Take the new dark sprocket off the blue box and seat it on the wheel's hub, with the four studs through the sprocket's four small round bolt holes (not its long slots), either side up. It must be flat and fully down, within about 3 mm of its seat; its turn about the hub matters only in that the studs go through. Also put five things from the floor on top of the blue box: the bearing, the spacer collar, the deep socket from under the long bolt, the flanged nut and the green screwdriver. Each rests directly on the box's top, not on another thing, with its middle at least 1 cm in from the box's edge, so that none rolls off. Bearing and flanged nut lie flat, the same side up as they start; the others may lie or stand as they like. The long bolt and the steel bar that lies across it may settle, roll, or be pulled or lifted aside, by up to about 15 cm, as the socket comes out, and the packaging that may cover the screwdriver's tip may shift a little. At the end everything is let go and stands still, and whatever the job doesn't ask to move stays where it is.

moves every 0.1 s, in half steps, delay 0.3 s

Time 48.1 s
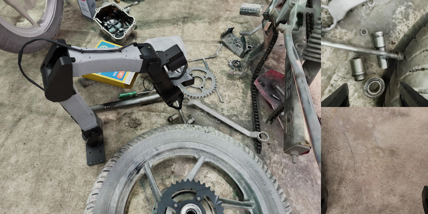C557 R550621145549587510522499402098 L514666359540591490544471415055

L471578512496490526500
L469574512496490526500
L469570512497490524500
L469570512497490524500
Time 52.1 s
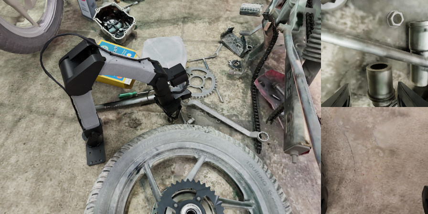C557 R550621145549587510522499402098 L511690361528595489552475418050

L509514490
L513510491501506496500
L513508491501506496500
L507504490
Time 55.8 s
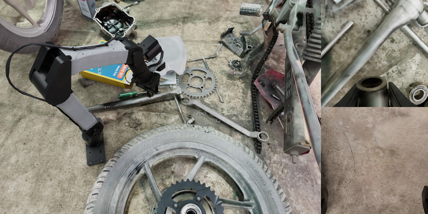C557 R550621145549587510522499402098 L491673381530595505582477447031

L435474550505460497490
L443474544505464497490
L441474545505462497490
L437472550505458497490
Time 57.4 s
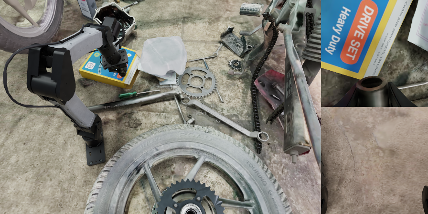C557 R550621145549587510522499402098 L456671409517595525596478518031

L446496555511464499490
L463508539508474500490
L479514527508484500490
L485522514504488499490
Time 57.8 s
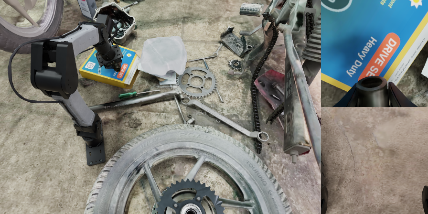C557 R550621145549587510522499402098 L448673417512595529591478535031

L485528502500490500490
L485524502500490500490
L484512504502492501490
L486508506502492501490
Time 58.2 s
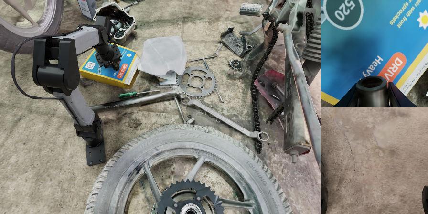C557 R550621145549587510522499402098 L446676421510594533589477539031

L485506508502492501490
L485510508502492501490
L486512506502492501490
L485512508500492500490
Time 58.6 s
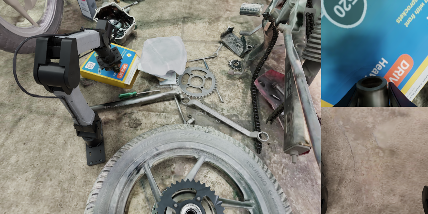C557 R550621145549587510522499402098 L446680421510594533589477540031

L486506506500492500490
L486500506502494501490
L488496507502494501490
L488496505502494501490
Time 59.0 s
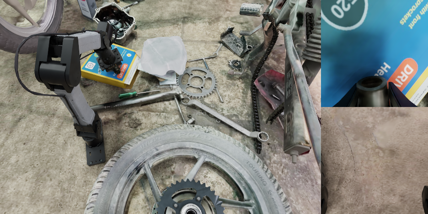C557 R550621145549587510522499402098 L446682422510594532589477540031

L488496507502492501490
L488496507502492501490
L488496507502494501490
L488496507502494501490
L488496507502494501490
L488496507502494501490
L488496507502494501490
L488496507502494501490
L488496507502494501490
L488496505502494501490
L490496505
L491496503
L493496504
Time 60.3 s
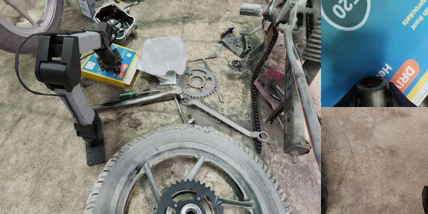C557 R550621145549587510522499402098 L445683422510594532588476542031

L493496504
L493496504
L495496503
L495496503
L495496503
L495496503
L495496503
L495498503
L495498503501500502524
L495496503501500502524
L498498501501500502520
hold
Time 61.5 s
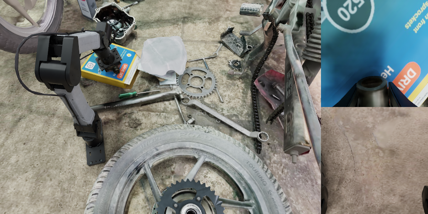C557 R550621145549587510522499402098 L445682422510594533587476543032

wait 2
L501470498
L501444496500506500500
L503418490504520501500
L507402490511534499500
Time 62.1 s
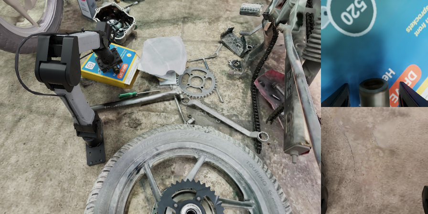C557 R550621145549587510522499402098 L444682422508594533587477544053

L513414483515546500500
L521436479513554500500
L527458473508560500496
L527468473506562500500
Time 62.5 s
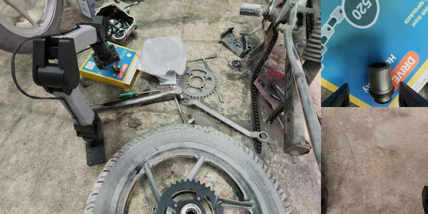C557 R550621145549587510522499402098 L442676419507596529590482540053

L528470471507562498495
L528474469507564498500
L529478465505564497500
L530484463505564497500
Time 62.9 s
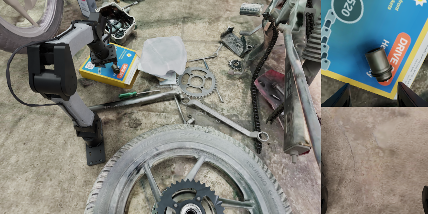C557 R550621145549587510522499402098 L442670416509595530597485517050

L530488461503564497500
L530492457503564497500
L528498454501564496500
L528498454501564496500
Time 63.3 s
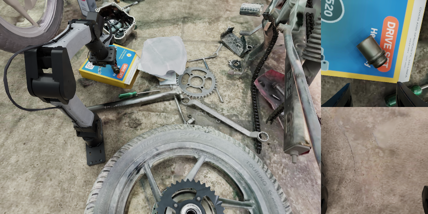C557 R550621145549587510522499402098 L444667412514595528598489486048

L528500456503564497495
L530500457503564497495
L530500455501564496500
L531502453501564496500
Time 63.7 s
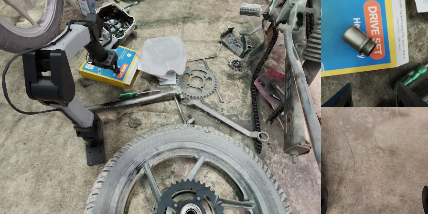C557 R550621145549587510522499402098 L445667407518596523591493460047

L533504453501564496500
L533504453501564496500
L533504453501564496500
L535506452501564496500
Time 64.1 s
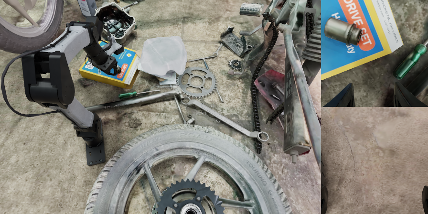C557 R550621145549587510522499402098 L445668402519596518577496437043

L535508452502564494500
L535510454502564494500
L535514452499564496500
L535518452499562496500
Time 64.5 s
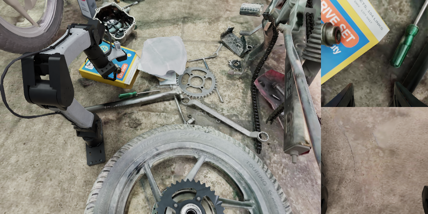C557 R550621145549587510522499402098 L446670397519597513558500418043

L530512461498548493500
L526514470498534493500
L526514476498522491500
L526518476497518491500
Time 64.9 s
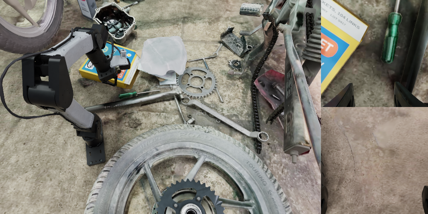C557 R550621145549587510522499402098 L448673393519598508533501406043

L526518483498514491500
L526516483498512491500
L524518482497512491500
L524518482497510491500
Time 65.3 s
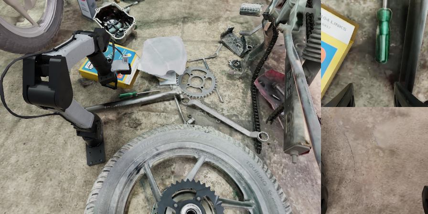C557 R550621145549587510522499402098 L449675391519598506525501403043

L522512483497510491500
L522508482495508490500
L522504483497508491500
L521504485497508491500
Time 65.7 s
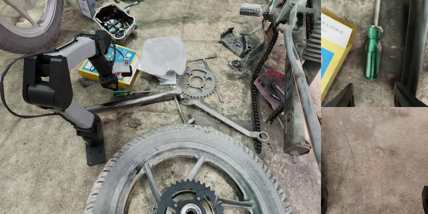C557 R550621145549587510522499402098 L450678391519598507523502403043

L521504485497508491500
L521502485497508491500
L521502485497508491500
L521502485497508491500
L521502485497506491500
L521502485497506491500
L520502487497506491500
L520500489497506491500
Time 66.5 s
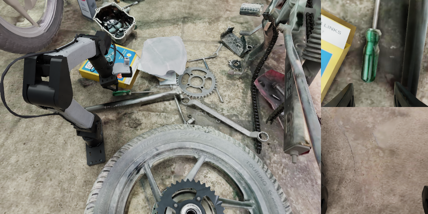C557 R550621145549587510522499402098 L450678391519598506522502402043

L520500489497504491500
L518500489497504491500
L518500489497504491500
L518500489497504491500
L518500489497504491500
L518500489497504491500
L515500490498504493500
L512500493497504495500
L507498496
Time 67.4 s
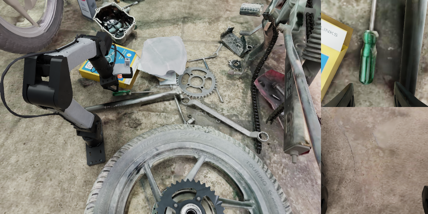C557 R550621145549587510522499402098 L451679390520598505521501402043

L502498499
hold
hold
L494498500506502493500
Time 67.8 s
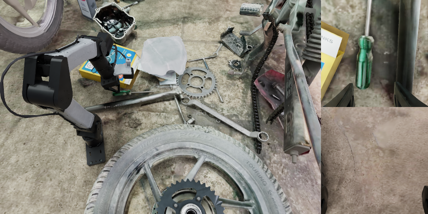C557 R550621145549587510522499402098 L452679389523597504519500402043

L487498502512504489500
L482496505517506484500
L481492509520508483500
L483494508518508482500
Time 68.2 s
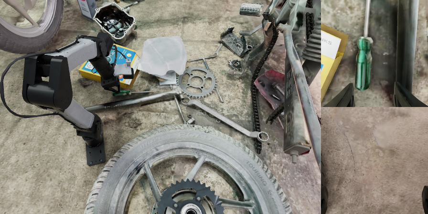C557 R550621145549587510522499402098 L452679389524597504518500402043

L486494506517510484500
L488494507517510484500
L488492507517510484500
L490494505516508488500
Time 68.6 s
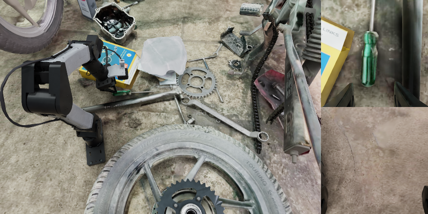C557 R550621145549587510522499402098 L449679390531595511517506402043

L495494503511506491500
L499494502508504494500
L499494504505502497500
L497496503
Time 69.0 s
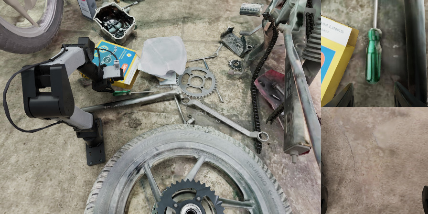C557 R550621145549587510522499402098 L446679391538591517514513402043

L497496503
L497496503
L497496503
L497496503
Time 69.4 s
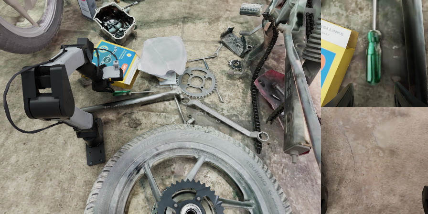C557 R550621145549587510522499402098 L447679391540590517512514402043

L497496503
L497496503
hold
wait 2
L502522501498498499500
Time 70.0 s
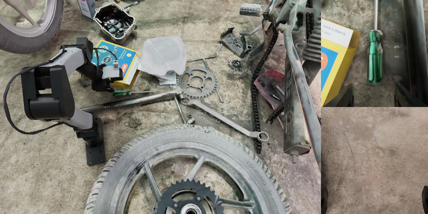C557 R550621145549587510522499402098 L446678391540590518512515402043

L504546499
L504542493494498500500
L507546490489498501500
L509542497492496500500
L510546495489496501500
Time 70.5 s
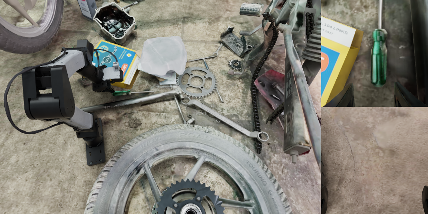C557 R550621145549587510522499402098 L446681392540589521512518402043

L511540493489498501500
L508534494491498502500
L508530494493498502500
L508528494493498502500
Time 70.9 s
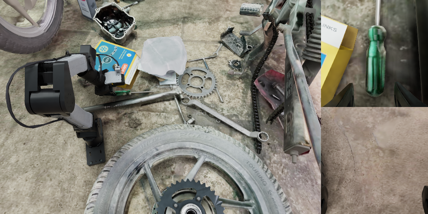C557 R550621145549587510522499402098 L447687392540589520513516402043

L506524493493498502500
L506520500495498503500
L507518504498500501500
L505516504
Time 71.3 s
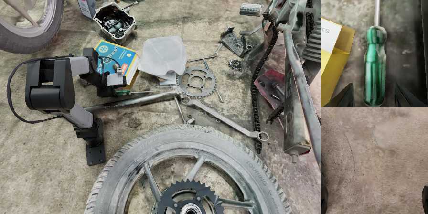C557 R550621145549587510522499402098 L448691393540589520514516402043

L503514497
L504512493
L504510495
L504510495
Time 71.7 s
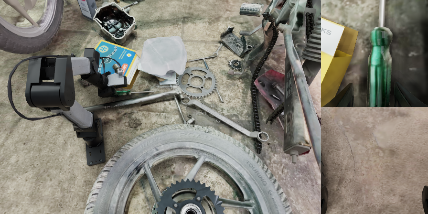C557 R550621145549587510522499402098 L449692394541589521514517402043

L504510495
L504510495
L504510495
L504508495
L501504498
hold
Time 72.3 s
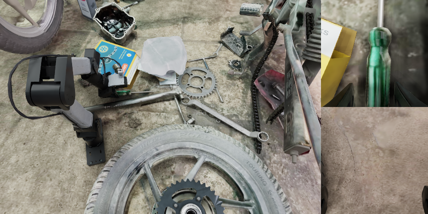C557 R550621145549587510522499402098 L449693394541589520513516402043

hold
hold
hold
hold
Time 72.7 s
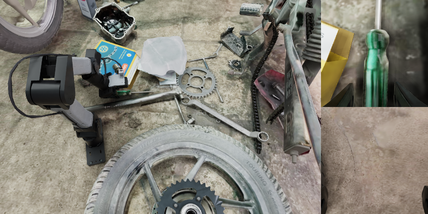C557 R550621145549587510522499402098 L449694393541589519514515402043

L498502499499498502460
L498500499500500500460
L498500499500500500477
L500500500502500501477
L500500500502500501477
L500478487
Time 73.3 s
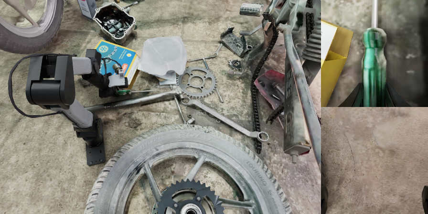C557 R550621145549587510522499402098 L449694393540590519514515402024

L501458475
L501412482
L502374501507500498490
L502356534513488498490
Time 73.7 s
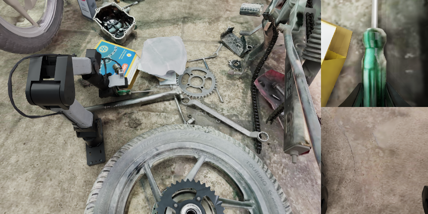C557 R550621145549587510522499402098 L449693392540590518514513402024

L503356553519476499490
L504390551515462498490
L503420547511452499490
L500444544507444498490
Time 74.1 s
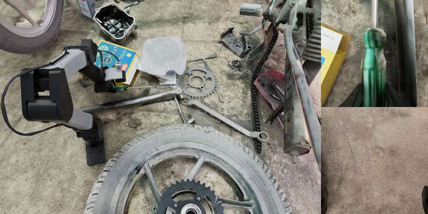C557 R550621145549587510522499402098 L449677389539591517516511402024

L496450547507440498490
L495452551509438498490
L495454551509438498490
L493458550509436498490
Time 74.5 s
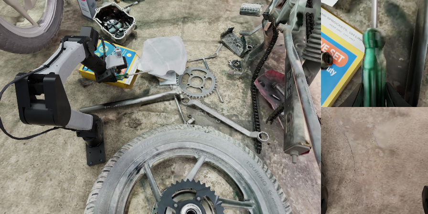C557 R550621145549587510522499402098 L450668395533591526536513408024

L491462552509436498490
L490468553509436498490
L490468553509436498490
L490468553511436499490
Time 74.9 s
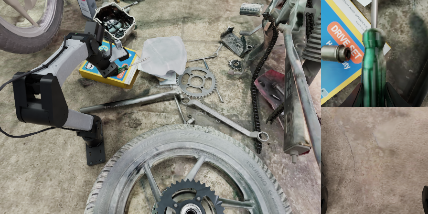C557 R550621145549587510522499402098 L451665400524590535560514421024

L490466553513434500490
L490466555513434500490
L488466555513434500490
L487466557513434500490
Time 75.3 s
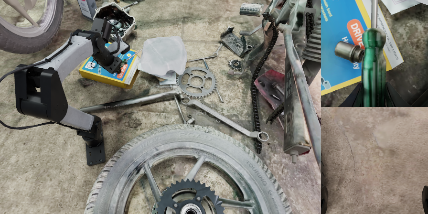C557 R550621145549587510522499402098 L451664406513591540580514441024

L487466557515436500490
L488468555514436502490
L487470550512436502490
L488472548514436502490
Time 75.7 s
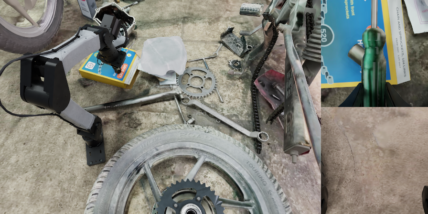C557 R550621145549587510522499402098 L451664412500590543593515467024

L487472550514434502490
L488472548514436502490
L487472550516436503490
L487474550516436503490
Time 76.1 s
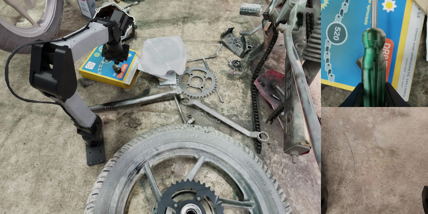C557 R550621145549587510522499402098 L451664418487590541598517495024

L487476550516436503490
L489480551518436503490
L490482549518438503490
L491488550518438503490
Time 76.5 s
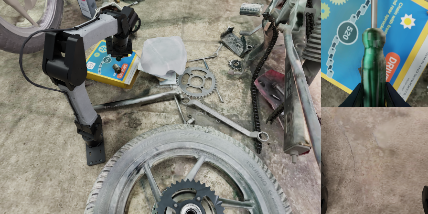C557 R550621145549587510522499402098 L451664424474590535595518524024

L491492550518438503490
L491514545517442505490
L490532541517448505490
L487522530513464506490
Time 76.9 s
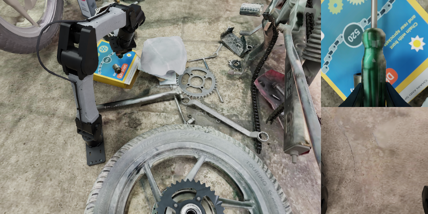C557 R550621145549587510522499402098 L451666430464590526584519551024

L487520521513478506490
L488512519513488504490
L485518516511492505490
L482526505504496507490
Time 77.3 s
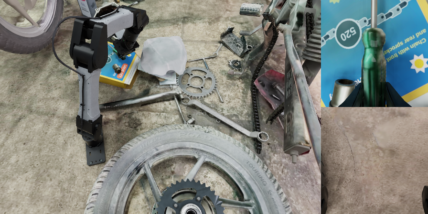C557 R550621145549587510522499402098 L452674434459589519571518569024

L482524503502498509490
L480516503502498509490
L482512505502498509490
L483512508502498509490
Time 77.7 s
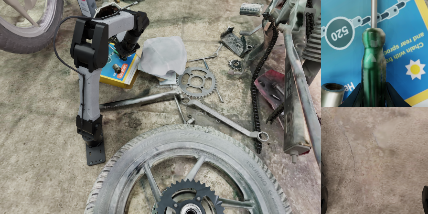C557 R550621145549587510522499402098 L452677435459589522569514571024

L485514510502498509490
L483516509502498509490
L483516509502498509490
L483510508502498509490
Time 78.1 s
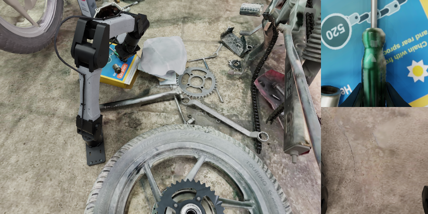C557 R550621145549587510522499402098 L452680435459589522569514571024

L482504505502498509490
L482502505502498509490
L482502505502498509490
L482502505502498509490
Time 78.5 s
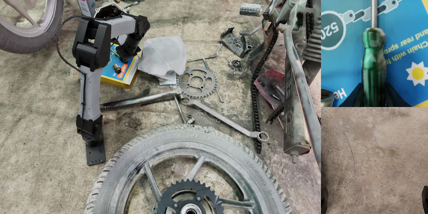C557 R550621145549587510522499402098 L453682436459589522569514571024

L482502505502498509490
L482502505502498509490
L484502504502498509490
L487502502500498506490
L491500502
L494500500
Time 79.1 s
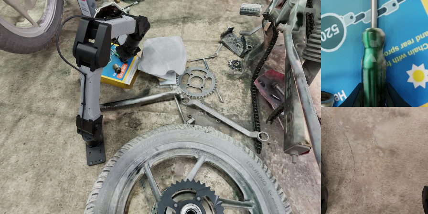C557 R550621145549587510522499402098 L452682436458588522568515571024

L494500500
L494500500
L494500500
L494500500
L494500500
L494500500
L494500500
L494500500
L496500501
L496498501
L496498501
L496498501
L496498501
L496498501
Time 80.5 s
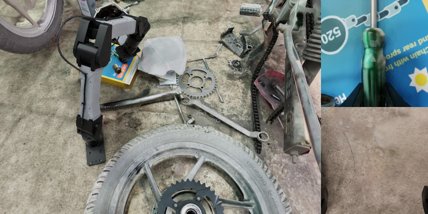C557 R550621145549587510522499402098 L451683437456587522568516572024

L496498501
L496498501500500500524
L496498501500500500524
L496498501500500500519
hold
L507500498
L507502496
L518474497
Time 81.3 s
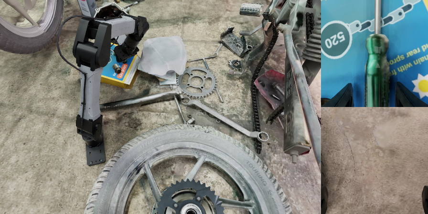C557 R550621145549587510522499402098 L450682437455586522567516573046

L525448499497504495500
L547418483495510488500
L567400470495514482500
L579420444493518475506
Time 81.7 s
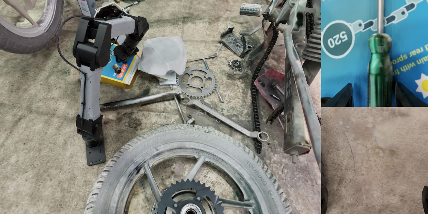C557 R550621145549587510522499402098 L449681436454586520566519572046

L585430440497518468506
L577440429495518467500
L558458440493514473500
L557470434489514474505
